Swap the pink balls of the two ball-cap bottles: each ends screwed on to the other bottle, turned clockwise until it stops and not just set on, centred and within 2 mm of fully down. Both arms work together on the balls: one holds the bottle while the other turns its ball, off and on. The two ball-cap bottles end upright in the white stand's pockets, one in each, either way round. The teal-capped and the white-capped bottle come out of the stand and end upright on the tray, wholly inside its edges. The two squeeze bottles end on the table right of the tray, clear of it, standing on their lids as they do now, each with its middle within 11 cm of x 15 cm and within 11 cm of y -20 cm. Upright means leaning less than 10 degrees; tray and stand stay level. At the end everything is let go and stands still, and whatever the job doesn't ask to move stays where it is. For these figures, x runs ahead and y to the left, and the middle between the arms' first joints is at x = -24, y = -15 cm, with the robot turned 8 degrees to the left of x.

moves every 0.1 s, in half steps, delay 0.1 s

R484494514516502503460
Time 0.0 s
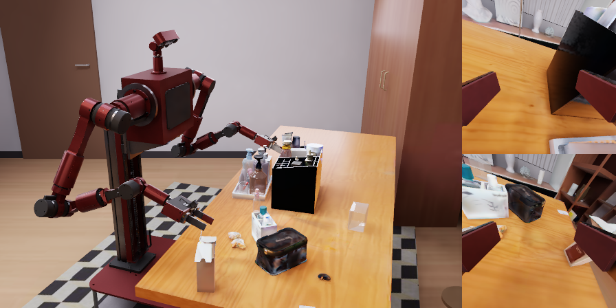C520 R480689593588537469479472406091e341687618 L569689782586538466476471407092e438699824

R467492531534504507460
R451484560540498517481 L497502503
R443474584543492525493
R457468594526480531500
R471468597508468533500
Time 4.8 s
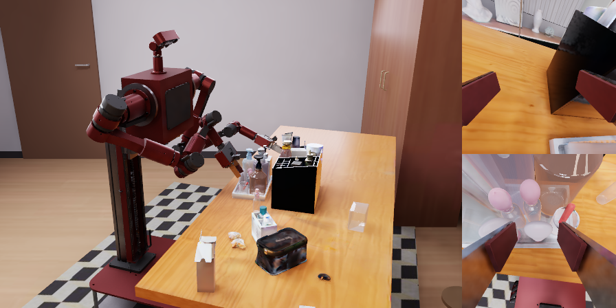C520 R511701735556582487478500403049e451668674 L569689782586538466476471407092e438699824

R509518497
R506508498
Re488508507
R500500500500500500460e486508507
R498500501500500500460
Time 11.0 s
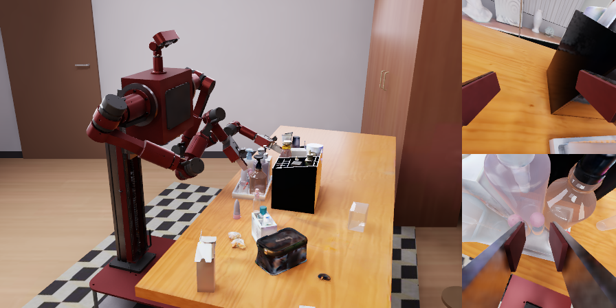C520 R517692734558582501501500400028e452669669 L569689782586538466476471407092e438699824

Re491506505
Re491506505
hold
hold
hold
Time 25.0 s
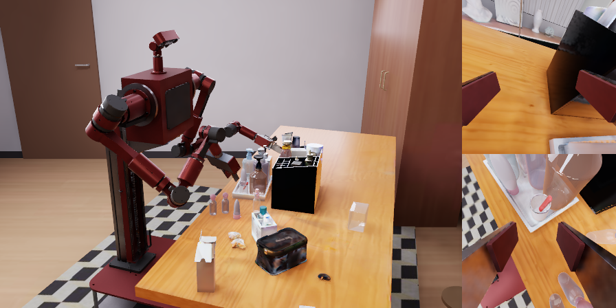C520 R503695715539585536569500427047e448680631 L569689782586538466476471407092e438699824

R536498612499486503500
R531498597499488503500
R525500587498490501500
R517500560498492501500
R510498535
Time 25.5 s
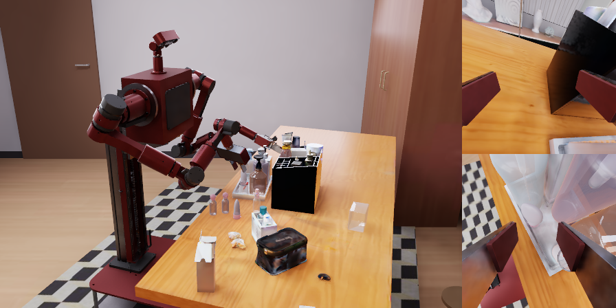C520 R511695741533586539576500435047e457671650 L569689782586538466476471407092e438699824

R505498515
R499500504e493502511
Re495504508
hold
hold
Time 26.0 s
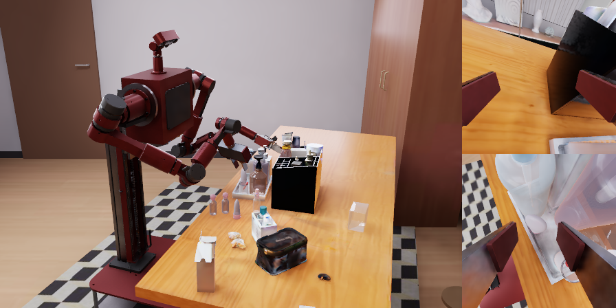C520 R512696744533586539577500436047e457670654 L569689782586538466476471407092e438699824

hold
R501508504
R505516507
R506528511
R507538514
R510538516
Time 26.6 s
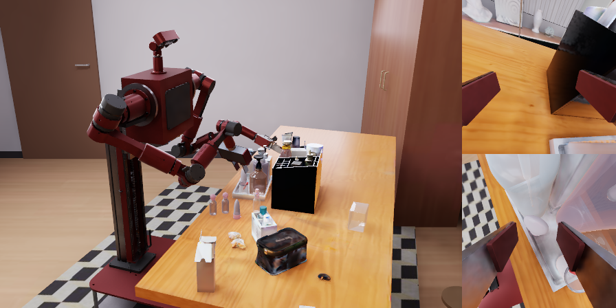C520 R513700746532586539577500436047e456671655 L569689782586538466476471407092e438699824

R510532516e482510521
R508522510e483508519
R503514508
R501506504
hold
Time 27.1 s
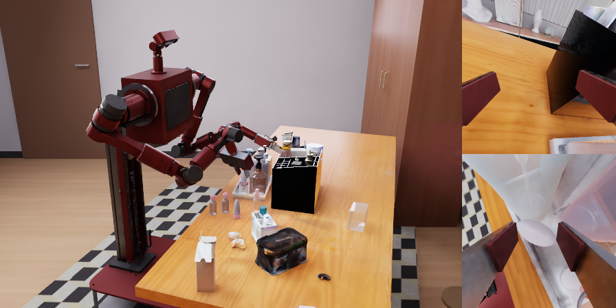C520 R515706749532586539577500436047e453673658 L569689782586538466476471407092e438699824

R500500500500500500460
R500500500500500500460
R500500500500500500463
R500500500500500500463
R500500500500500500463
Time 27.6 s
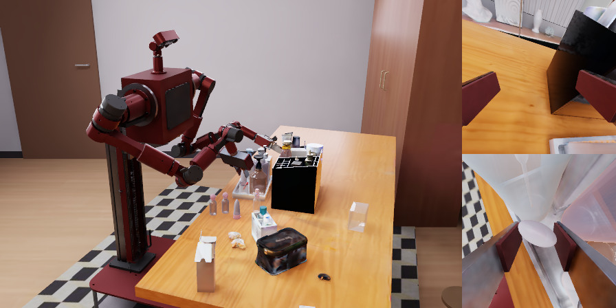C520 R515707749532586539577500436037e453672658 L569689782586538466476471407092e438699824

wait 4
R500488500
R500476500
R497462491
R494450483
R485456452
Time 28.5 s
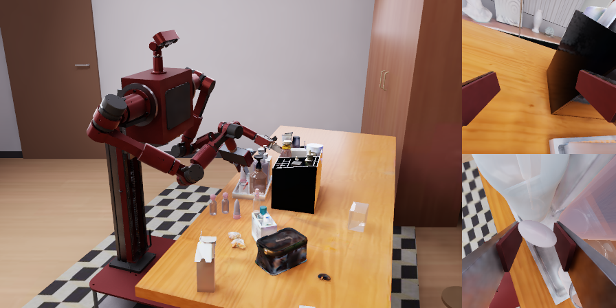C520 R514700748532586539577500436037e454672657 L569689782586538466476471407092e438699824

R474466427
R468476416500512500490
R461480416500524500490e474532463
R469492413500532500490e468534469
R478502408500540500490
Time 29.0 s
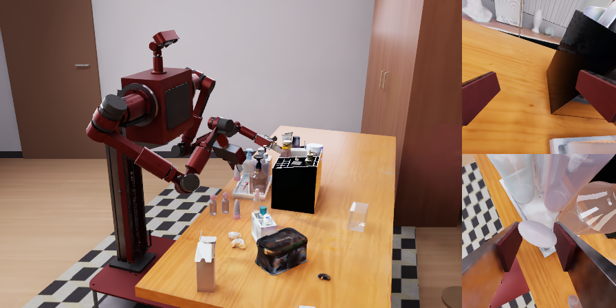C520 R506692728537586535569500427037e452676647 L569689782586538466476471407092e438699824

R499516398500536500490
R521528393500530500490
R530532387498528501490
R530532387498528501490
R528536394500528500490
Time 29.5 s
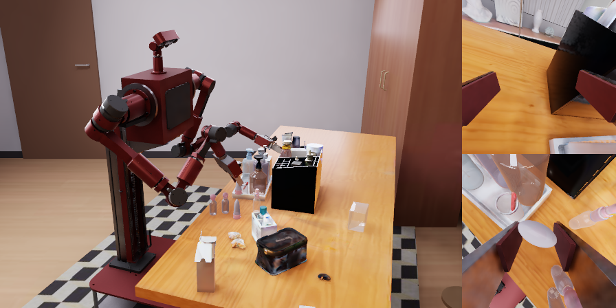C520 R509698700545587521543500410037e444684633 L569689782586538466476471407092e438699824

R526540401500524500490
R514548444501514502490
R503554484
R499538498
R499520498
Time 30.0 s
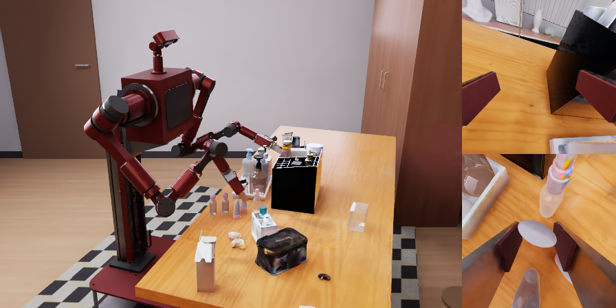C520 R514709684548587515530500405037e436688623 L569689782586538466476471407092e438699824

R500508500
hold
Re504496492
Re505496492
hold
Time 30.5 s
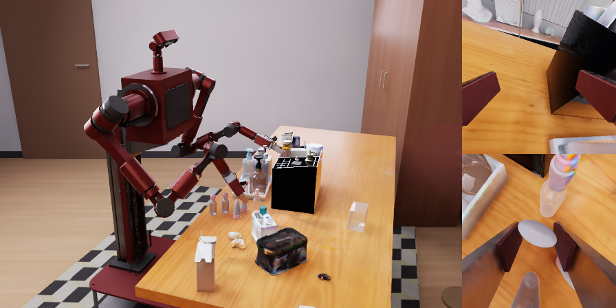C520 R514710684548586516530500405037e436688622 L569689782586538466476471407092e438699824

hold
hold
R499500498500500500514
R499500498500500500513
R498500501500500500507
hold
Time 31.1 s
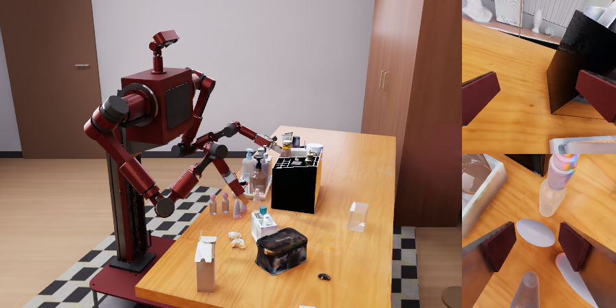C520 R514710684548586515530500405051e436688622 L569689782586538466476471407092e438699824

hold
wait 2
R497482499
R495466498
R490428497
R483398495
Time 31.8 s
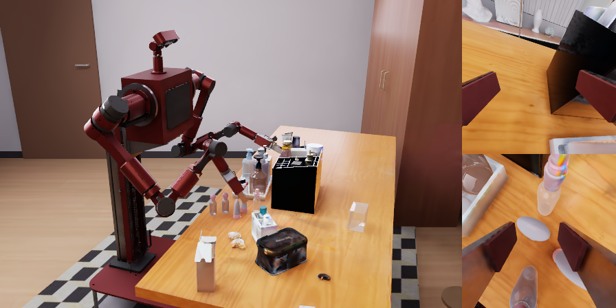C520 R512705683548587515530500404050e438687621 L569689782586538466476471407092e438699824

R492402477499500498490
R500418460501500497490
R517452428501500496500
R530478400501500496500
R533490386501500496500
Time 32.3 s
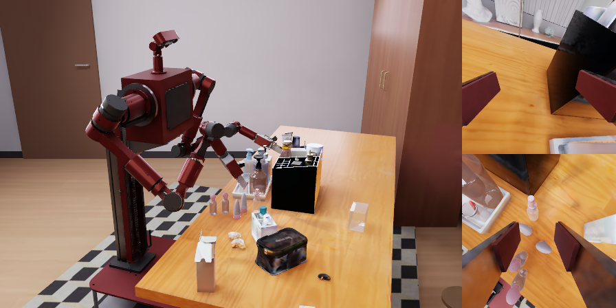C520 R513685671549586516530500405041e446680616 L569689782586538466476471407092e438699824

R534496383502500495500
R534498382502502495500
R534496382501502496500
R530496394501500496500e469482426
R527496405501500496500e471484436
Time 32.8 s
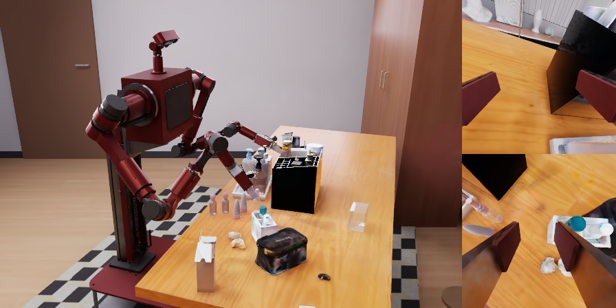C520 R522684641553583517530500405041e439678596 L569689782586538466476471407092e438699824

R519498434
R512498462
R505498483
R501500496
hold
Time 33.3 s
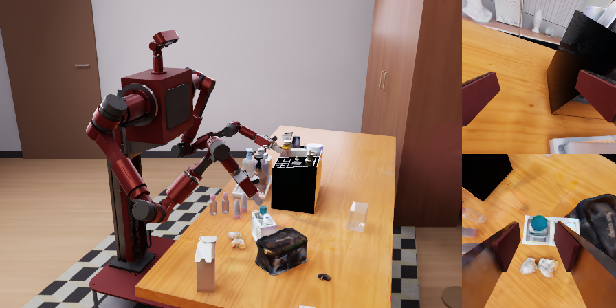C520 R526683628554582517530500405041e435675587 L569689782586538466476471407092e438699824

hold
R504506501
R507516502502502499500
R513530502
R518542502
R518540504
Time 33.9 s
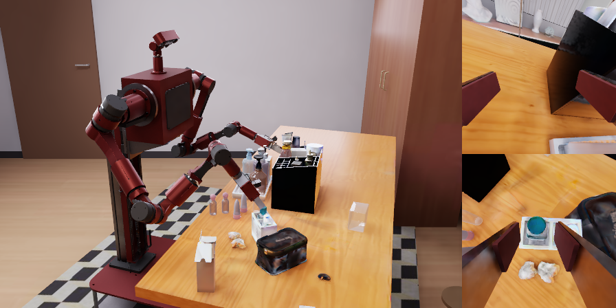C520 R528688628555582517529500404041e434677588 L569689782586538466476471407092e438699824

R519536506
R517524505
R510514505
R505506502
hold
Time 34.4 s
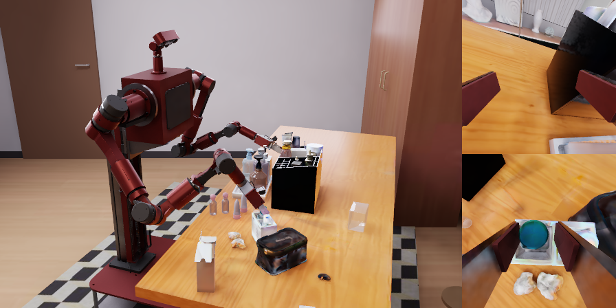C520 R532695629555582517529500404041e433678590 L569689782586538466476471407092e438699824

R500500500499500498460
R500500500499500498460
R500500500500500500474
R500500500500500500474
R500500500500500500474
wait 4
R500486500
R500474500
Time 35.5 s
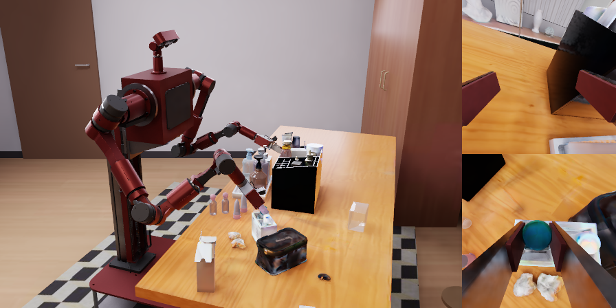C520 R532695629555582517529500404027e433678590 L569689782586538466476471407092e438699824

R500446500
R500422500
R503412501
R503410501
R492438541500502500490
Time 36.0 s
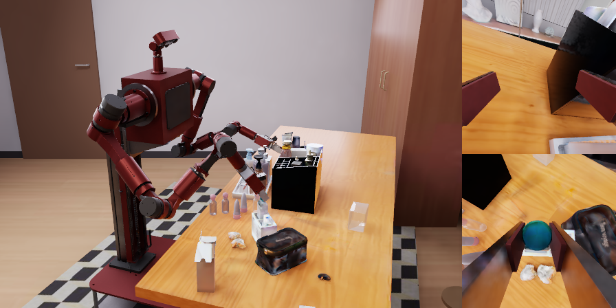C520 R532677628555582517529500404027e442672590 L569689782586538466476471407092e438699824

R482468579
R475488602499502498490
R470498613499504498490e529518587
R472498616e531516597
R471498619500502500490
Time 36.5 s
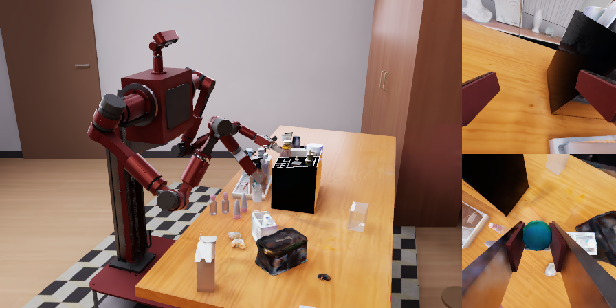C520 R526670652556581515525500403027e452671604 L569689782586538466476471407092e438699824

R470498617500504500490
R470498617
R470498617500502500490
R471498619500504500490e509500607
R471498619500504500490e501498610
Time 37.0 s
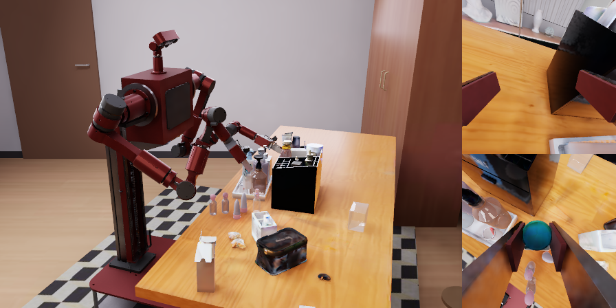C520 R518670683556582513522500402027e458671629 L569689782586538466476471407092e438699824

R470500617
R478502616500504500490
R484502616500508500490
R500508613500510500490
R517512611500510500490
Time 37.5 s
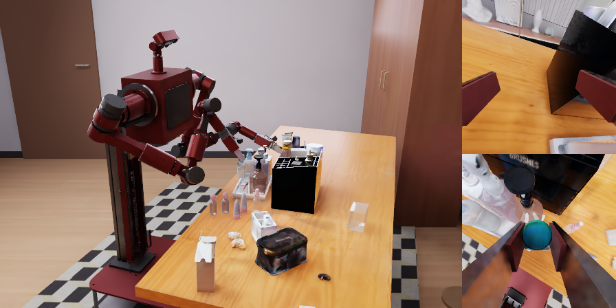C520 R513672715556582509516500401026e458668656 L569689782586538466476471407092e438699824

R531518610500514500490e480474599
R541522608500518500490e475466602
R533536586500514500490
R526548565500510500490
R512570532
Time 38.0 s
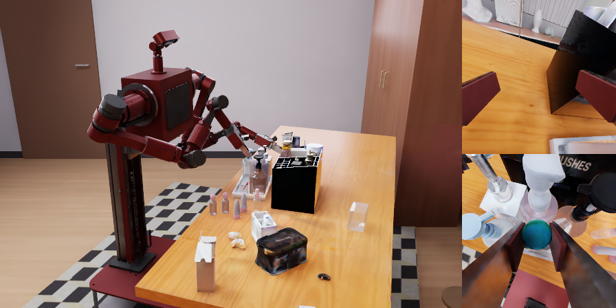C520 R522679741557582501502500400026e453662678 L569689782586538466476471407092e438699824

R500586506
R499578498
R499564498
R500540500
R500520500
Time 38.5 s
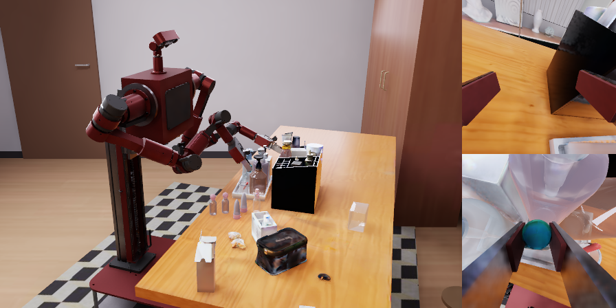C520 R522697744557582501501500400026e448667679 L569689782586538466476471407092e438699824

R500508500
hold
hold
hold
R499502498500500500514
R499502498500500500509
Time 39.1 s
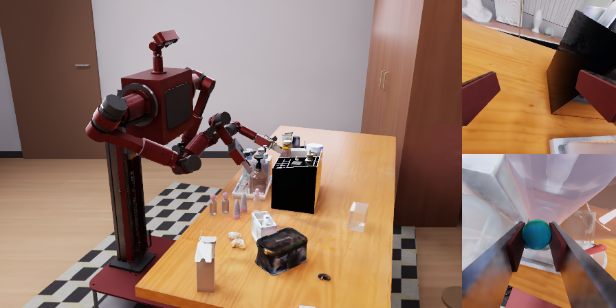C520 R523698744558582501501500400030e448667678 L569689782586538466476471407092e438699824

hold
hold
hold
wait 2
R487478500
R475456501
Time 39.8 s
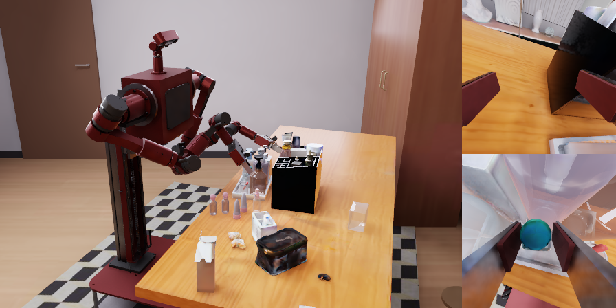C520 R522698743558582500501500400036e448668677 L569689782586538466476471407092e438699824

R466446476500496500500
R458438455500490500500
R465458421500486500500
R471478396500484500500
R480486386500486500500
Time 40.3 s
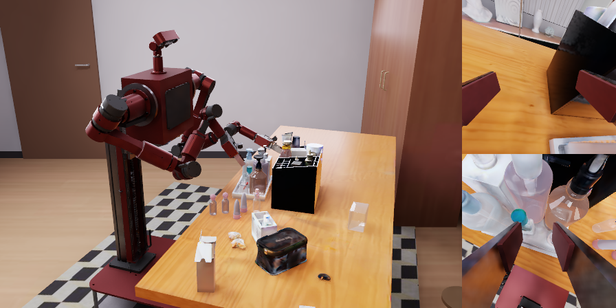C520 R513685731557582506510500400035e449671668 L569689782586538466476471407092e438699824

R488490385500486500500
R500494383500490500500
R511496383500494500500
R517500381
R519502382500498500500
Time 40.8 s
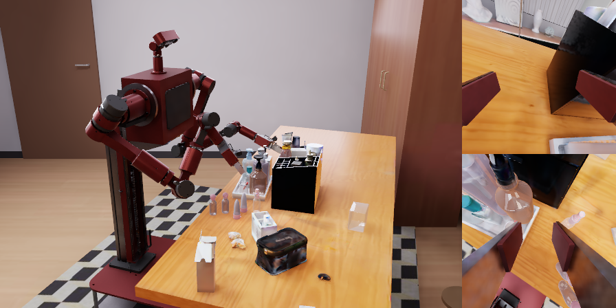C520 R512683701556582512520500402035e449679642 L569689782586538466476471407092e438699824

R522502384500496500500
R524502383e487500394
R521502382500498500500e484496395
R521500382
R521500382500498500500
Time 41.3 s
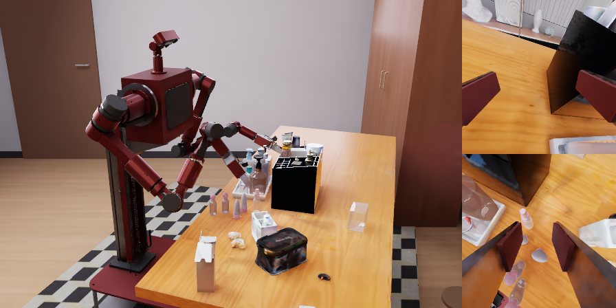C520 R517683669556582514523500403035e446680615 L569689782586538466476471407092e438699824

R522500384500496500500
R521502382
R521502382500498500500
R522500384500496500500
R522500384
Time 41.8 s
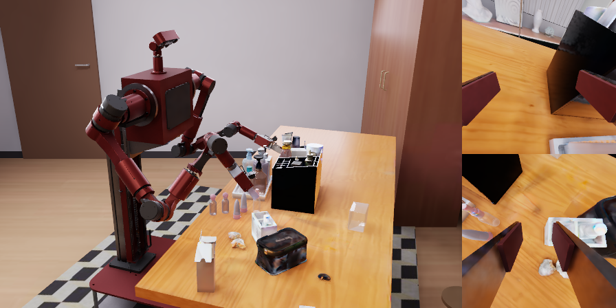C520 R523683638555582516527500404035e437677594 L569689782586538466476471407092e438699824

R518500396500498500500
R514500410
R510500439
R506500464
R503500484
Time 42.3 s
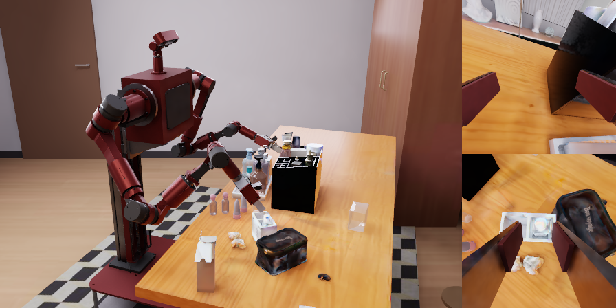C520 R527684615555582516528500404035e431674581 L569689782586538466476471407092e438699824

R501500496
hold
hold
R504508501
R507516502
R513530502
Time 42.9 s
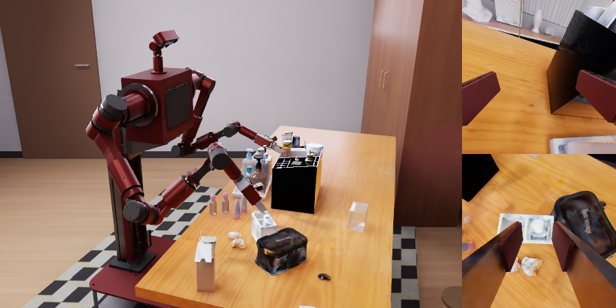C520 R529684614555582517528500404035e431674581 L569689782586538466476471407092e438699824

R520544501
R521544505
R522538507
R517526505
R510518503
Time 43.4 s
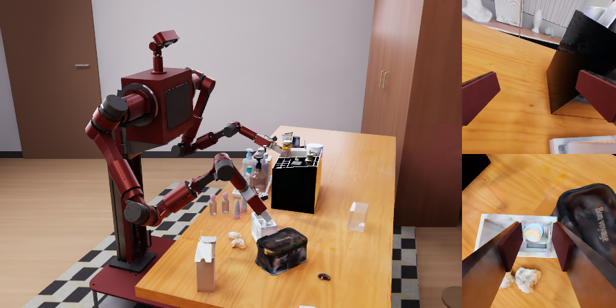C520 R534694614555582516528500404035e430676584 L569689782586538466476471407092e438699824

R505508502
hold
R500500500500498500464
R500500500500498500464
R500500500500500500478
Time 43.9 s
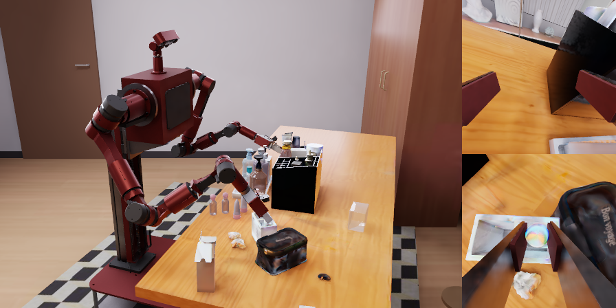C520 R535696615555582517529500404022e430677584 L569689782586538466476471407092e438699824

R500500500500500500478
R500500500500500500478
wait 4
R500488500
R500476500
R500450500
R500426500
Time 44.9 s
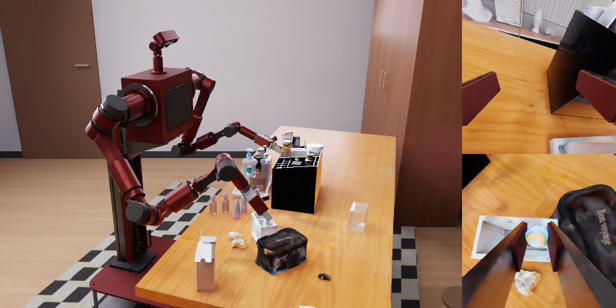C520 R534692614555582516528500404022e432675584 L569689782586538466476471407092e438699824

R502414499
R502412499
R493436532
R486462567
R480484592498502501490
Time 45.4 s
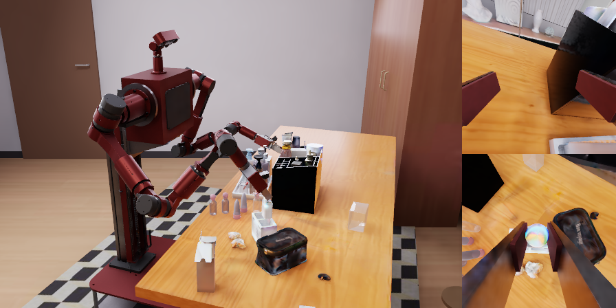C520 R533673619555582517528500404022e442668585 L569689782586538466476471407092e438699824

R475494607500504500490e532520571
R472498612e528524579
R473500614500502500490
R473500614
R473498614499502498490
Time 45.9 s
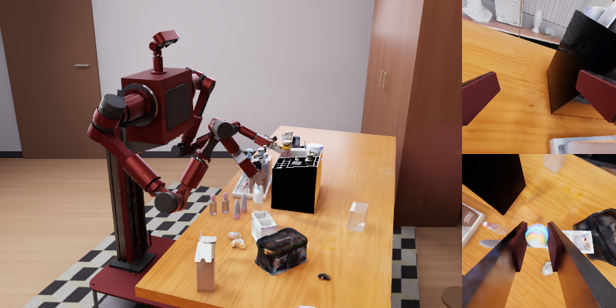C520 R527671648556582515525500403022e451671602 L569689782586538466476471407092e438699824

R473498614499504498490
R473498614
R472498612500502500490
R472498612e512504604
R473498614500502500490e504502607
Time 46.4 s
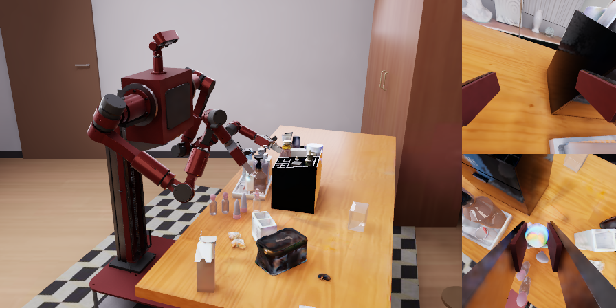C520 R519671678556582512522500402022e457672625 L569689782586538466476471407092e438699824

R473500614
R473498614500502500490
R473498614500504500490
R481502613500508500490
R491506612500512500490
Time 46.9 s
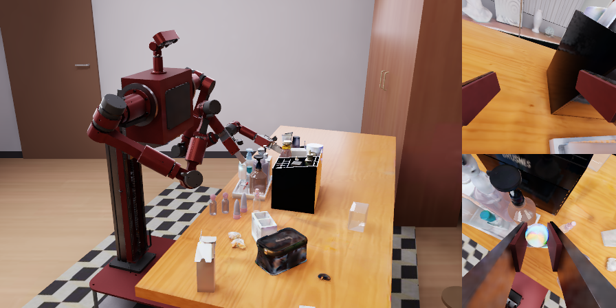C520 R512672709557582510518500402022e457670651 L569689782586538466476471407092e438699824

R510514609500518500490
R523522604500524500490e474476605
R514544569500516500490e465500563
R504566535500506500490
R502582510
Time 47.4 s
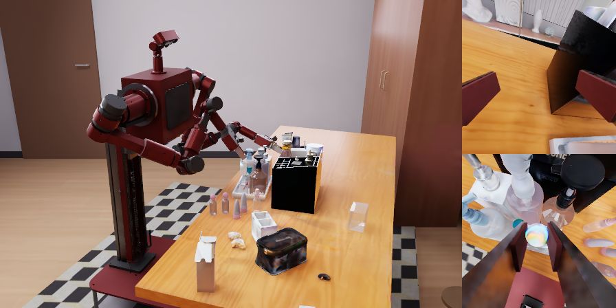C520 R515680733558582502503500400022e452667673 L569689782586538466476471407092e438699824

R501588502
R499574498
R499558498
R500536500
R500518500
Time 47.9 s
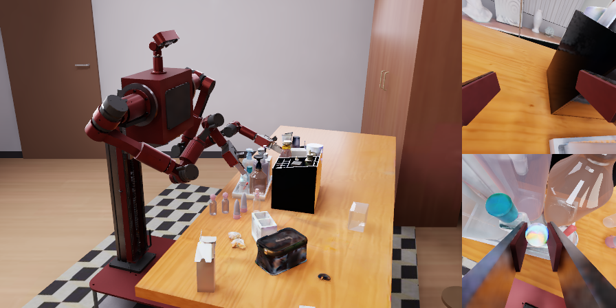C520 R515698734557582501502500400022e446674670 L569689782586538466476471407092e438699824

R499508498
Re491506503
Re491504505
hold
hold
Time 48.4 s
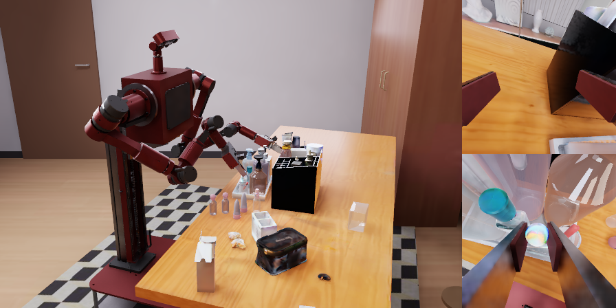C520 R515699734558581501502500400022e444675670 L569689782586538466476471407092e438699824

hold
R500500500500500500514
R500500500500500500510
hold
hold
hold
